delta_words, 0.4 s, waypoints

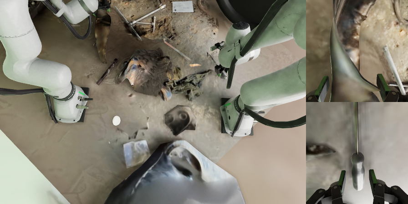R 433 1021 471, 11 97 -22, 88 1 48, 49. L -313 996 876, 20 93 30, 96 -25 15, 90. Camera 1041, 1 96 27, 100 -1 0

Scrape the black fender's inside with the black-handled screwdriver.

R right 3 near 2 tipright 1 open 1 L left 1 tipaway 0 open 1
